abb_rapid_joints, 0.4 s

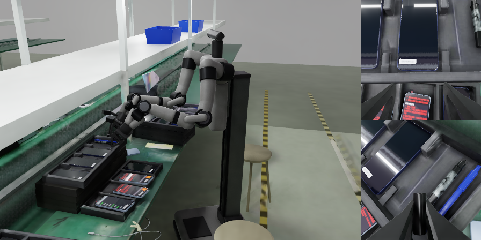R joints -9 -14 -15 -90 12 64 7, 635 44 197, 59 35 -73, 28 -93 -23, 15. L joints -13 25 -8 -110 11 68 -23, 614 188 211, 57 -26 -78, -43 -90 -1, 59. Torso joints 693. Base. Camera 617 1731 883, -20 -92 -34, -98 21 0
T_ROB_R: MoveAbsJ [-9.5,-14.4,-14.6,-90.4,12.0,63.5,7.2], vmax, fine, tool0;
T_ROB_R: g_MoveTo 14.5;
T_ROB_L: MoveAbsJ [-13.1,25.4,-8.3,-109.7,10.9,68.4,-22.8], vmax, fine, tool0;
T_ROB_L: g_MoveTo 58.7;
Set_torso [692.7];
Set_base [0.0,0.0,0.0];

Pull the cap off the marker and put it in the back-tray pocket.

T_ROB_R: MoveAbsJ [-13.8,-22.7,-13.1,-78.1,0.5,63.8,5.0], vmax, fine, tool0;
T_ROB_R: g_MoveTo 0.0;
T_ROB_L: MoveAbsJ [-11.3,30.6,-6.6,-111.4,14.2,66.5,-23.1], vmax, fine, tool0;
T_ROB_L: g_MoveTo 59.7;
Set_base [0.0,0.0,0.2];
